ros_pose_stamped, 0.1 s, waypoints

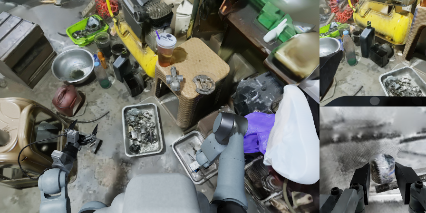R 307 -293 21, 8 -15 -98, 88 47 0, 30. L 421 331 521, 93 -25 -27, -26 -97 0, 101. Camera 35 6 1474, 43 -2 -90, -3 -100 1
right_pose: {position: {x: 0.3071, y: -0.2932, z: 0.0213}, orientation: {x: 0.513, y: 0.854, z: -0.045, w: 0.076}}
right_gripper: {position: 0.0304}
left_pose: {position: {x: 0.4206, y: 0.3312, z: 0.5214}, orientation: {x: 0.789, y: -0.105, z: 0.600, w: 0.078}}
left_gripper: {position: 0.1014}

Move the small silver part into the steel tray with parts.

right_pose: {position: {x: 0.3057, y: -0.2897, z: 0.0223}, orientation: {x: 0.518, y: 0.851, z: -0.045, w: 0.075}}
right_gripper: {position: 0.0000}
